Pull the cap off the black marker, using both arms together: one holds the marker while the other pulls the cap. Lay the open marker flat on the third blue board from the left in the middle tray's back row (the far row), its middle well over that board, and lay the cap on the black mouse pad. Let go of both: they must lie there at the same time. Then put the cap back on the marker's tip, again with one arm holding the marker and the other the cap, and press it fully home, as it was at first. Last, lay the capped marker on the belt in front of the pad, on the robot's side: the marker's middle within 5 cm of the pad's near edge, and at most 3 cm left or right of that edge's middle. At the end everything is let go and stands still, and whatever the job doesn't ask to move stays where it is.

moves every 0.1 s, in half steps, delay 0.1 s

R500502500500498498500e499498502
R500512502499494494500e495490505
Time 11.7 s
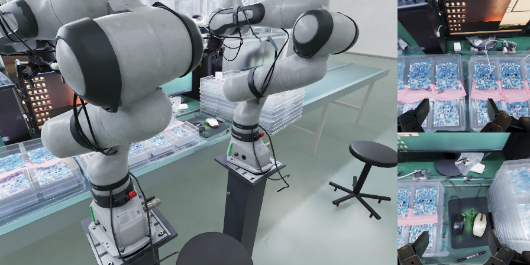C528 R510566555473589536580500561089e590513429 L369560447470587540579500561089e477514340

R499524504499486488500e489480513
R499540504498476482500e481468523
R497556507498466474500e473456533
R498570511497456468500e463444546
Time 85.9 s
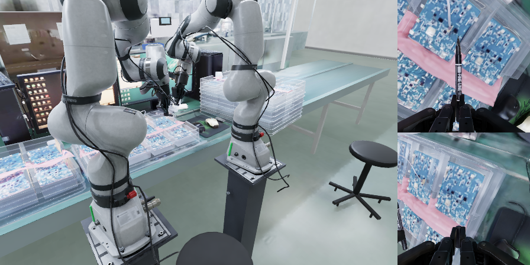C528 R466623563477589460542546578010e531493507 L459622527507598517530482594008e440493419

R448476426479494507491 L557474446509508496492
R440476420477494507491 L565474446511510495492
R453478433481494505491 L552476449510510498492
R455478430481494505491 L554476448510510498492
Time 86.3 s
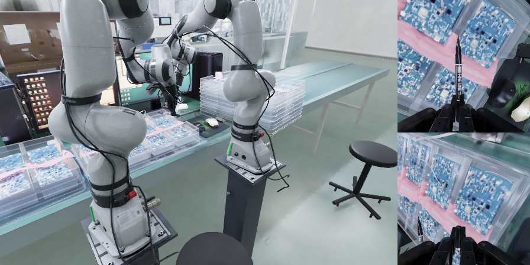C528 R456622553474583451538555574010e529494507 L470621524511597521534476591008e441492416

R456476428479494507491 L552476449510510498492
R458476428479494507491 L550476451510510498492
R464478433481494505491 L546476452508508498492
R475480446484494502491 L531478456506506499492
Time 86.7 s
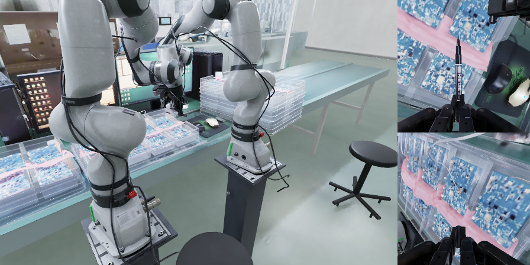C528 R449621546471578445534562570010e527495508 L478620522513596524538472588008e442491414

R497480453486496501491 L515478468506502499492
R515482459488496501491 L505478478
R526482461488496501491 L500478484
R533482464488498501491 L500478484502500500492
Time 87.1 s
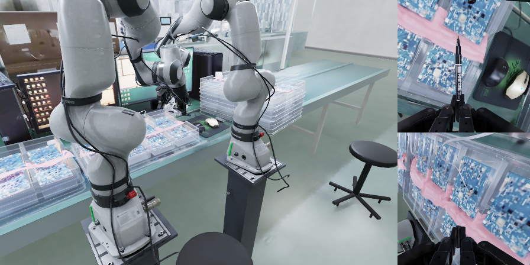C528 R447620542470575440532567567010e526496509 L482619522514595526540470587008e443491413

R534482463488498501491 L501478487
R537482465490498500491 L502478491
R536482463490498500491 L504478493502502500492
R536482463490498500491 L504480493
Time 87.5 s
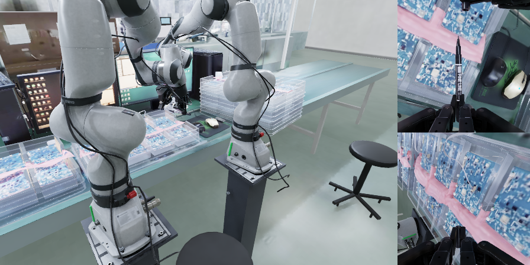C528 R448620540469572438530570565010e527496509 L482618523515595527540469587008e443491413

R533480466492498500491 L504482489
R530480468494498499491 L501486487
R524478472 L500488484
R522478472 L500490482
